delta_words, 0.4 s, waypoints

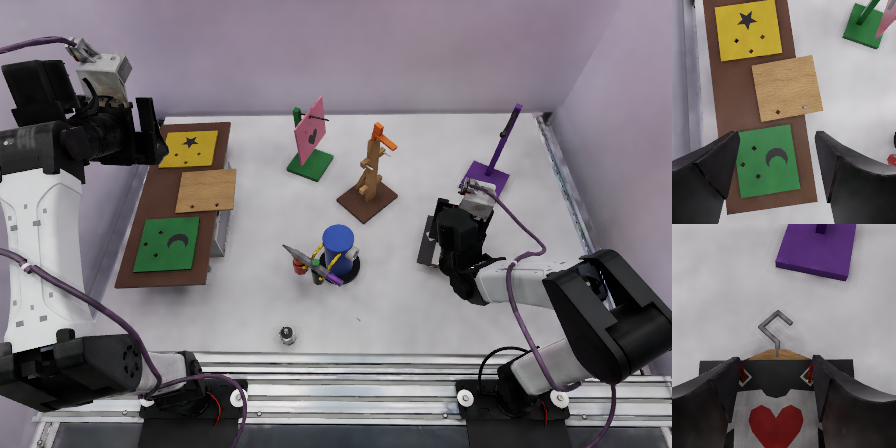R 254 753 493, 30 32 90, 95 -2 -31, 59. L -342 489 483, 8 58 81, 100 -1 -9, 64. Camera 827, -2 84 54, 100 3 0

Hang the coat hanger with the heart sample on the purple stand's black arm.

R left 5 down 18 near 17 tipaway 2 ccw 3 tipleft 1 close 40 L near 1 tipaway 0 open 1
